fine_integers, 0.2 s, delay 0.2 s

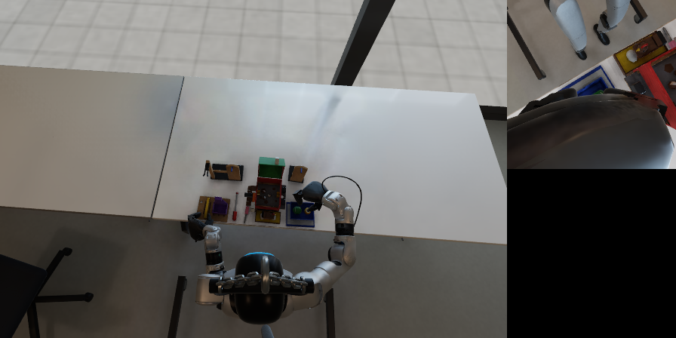R 302 -182 161, -37 22 -90, 54 84 -2, 30, tips -30 62 135, -29 96 126, -56 39 53. L 281 234 31, 82 -14 -55, 13 99 -6, 27, tips 29 66 128, 30 99 125, 58 42 50. Camera 26 15 1137, 40 1 -92, 3 -100 0
30177,-18174,16101,-7673,-25902,-1505,2991,-2978,6185,13463,-2870,9603,12601,-5611,3851,5299,28099,23363,3071,1098,21510,-1371,2652,2895,6566,12768,3011,9899,12463,5832,4249,5036

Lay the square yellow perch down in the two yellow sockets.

30188,-18176,16104,-7668,-25921,-1518,3641,-2978,6188,13463,-2843,9514,12579,-5611,3851,5298,28290,23334,1635,1086,21563,-1365,2313,2900,6531,12775,3019,9927,12470,5832,4249,5036
